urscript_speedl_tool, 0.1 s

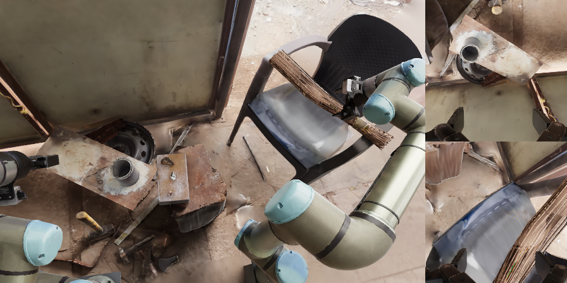R 535 774 596, -17 93 34, 8 -33 94, 88. L -433 748 315, -7 86 51, -99 1 -14, 88. Camera 1188, 8 88 47, 100 -9 0

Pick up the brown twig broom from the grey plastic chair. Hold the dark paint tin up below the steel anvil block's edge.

speedl(in_tool([-0.085, 0.086, 0.063, 0.06, 0.02, 0.91]), a=5) # right
rq_move(0) # right
speedl(in_tool([0.000, 0.000, 0.000, 0.00, 0.00, 0.00]), a=5) # left
rq_move(0) # left
